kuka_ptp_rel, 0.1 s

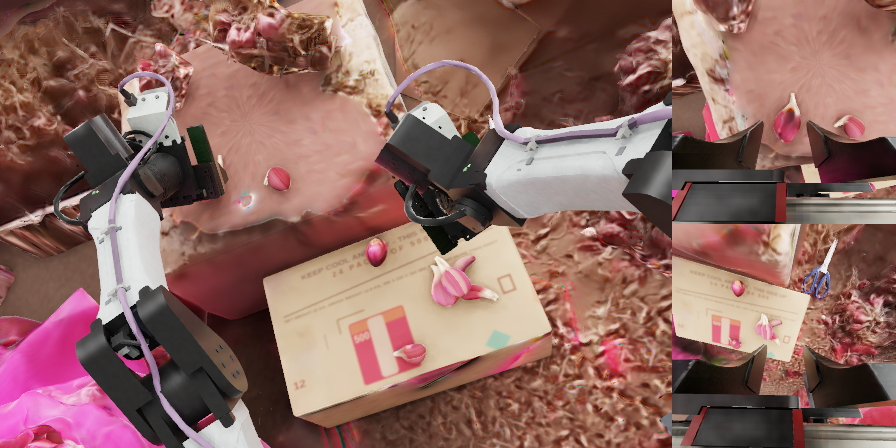R joints 26 103 57 -17 13 22, 346 -89 329, 50 0 -87, 2 -100 1, 58. L joints 0 152 131 -29 20 22, 632 192 329, 61 -34 -71, -48 -88 0, 70. Camera 2 3 1114, 49 6 -87, -46 -83 -31

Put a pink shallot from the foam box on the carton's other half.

R: GRIP(58.9)
L: PTP_REL {A1 -0.04, A2 -0.09, A3 -0.31, A4 0.08, A5 -0.14, A6 0.11}
L: GRIP(70.9)
